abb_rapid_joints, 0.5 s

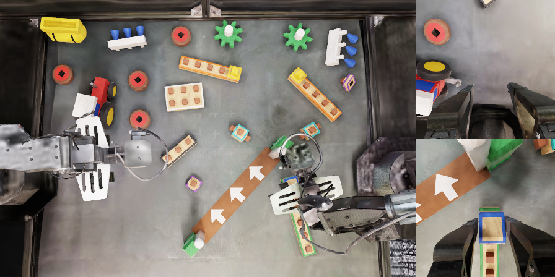R joints 16 -5 45 -20 52 103, -13 -203 48, 25 7 -96, 28 -96 1, 31. L joints 7 -15 32 1 72 -3, 35 211 144, 0 -1 -100, -99 -13 1, 45. Camera -6 -8 861, 12 1 -99, 0 -100 -1
T_ROB_R: MoveAbsJ [15.8,-5.1,45.1,-19.7,51.5,103.4], vmax, fine, tool0;
T_ROB_R: g_MoveTo 30.6;
T_ROB_L: MoveAbsJ [6.7,-15.3,32.3,0.6,71.7,-2.5], vmax, fine, tool0;
T_ROB_L: g_MoveTo 44.7;

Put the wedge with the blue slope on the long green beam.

T_ROB_R: MoveAbsJ [16.1,-4.3,45.5,-19.5,50.8,104.2], vmax, fine, tool0;
T_ROB_R: g_MoveTo 0.0;
T_ROB_L: MoveAbsJ [6.5,-14.8,32.3,0.7,71.9,-2.9], vmax, fine, tool0;
T_ROB_L: g_MoveTo 45.6;
